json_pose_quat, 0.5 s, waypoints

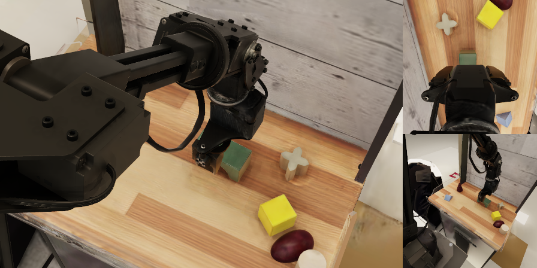R 315 -22 55, 0 0 -100, -100 8 0, 51. Camera 11 -144 601, 47 23 -85, 44 -90 0
{"arm": {"position": [0.315, -0.022, 0.055], "rotation": [0.001, 0.678, -0.735, -0.001], "gripper": 0.051}}

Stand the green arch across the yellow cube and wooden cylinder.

{"arm": {"position": [0.315, -0.019, 0.028], "rotation": [0.000, 0.679, -0.734, -0.002], "gripper": 0.052}}
